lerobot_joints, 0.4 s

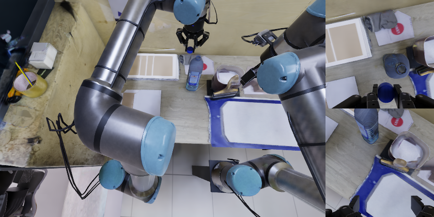R joints -72 -71 -100 -96 91 -194, 386 -282 370, 5 3 -100, 54 -84 0, 87. L joints -107 -110 -63 -99 87 -185, 554 -47 344, -5 -3 -100, -21 -98 4, 30. Camera 51 46 894, 35 4 -94, 4 -100 -2
{"right_j1.pos": -71.7, "right_j2.pos": -71.1, "right_j3.pos": -99.8, "right_j4.pos": -96.1, "right_j5.pos": 90.9, "right_j6.pos": -194.4, "right_grip.pos": 99, "left_j1.pos": -107.2, "left_j2.pos": -109.9, "left_j3.pos": -63.1, "left_j4.pos": -99.1, "left_j5.pos": 87.4, "left_j6.pos": -184.7, "left_grip.pos": 35}

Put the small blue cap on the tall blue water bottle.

{"right_j1.pos": -73.1, "right_j2.pos": -71.4, "right_j3.pos": -99.1, "right_j4.pos": -96.7, "right_j5.pos": 91.2, "right_j6.pos": -195.1, "right_grip.pos": 100, "left_j1.pos": -111.3, "left_j2.pos": -112.3, "left_j3.pos": -65.7, "left_j4.pos": -93.7, "left_j5.pos": 87.2, "left_j6.pos": -188.8, "left_grip.pos": 0}
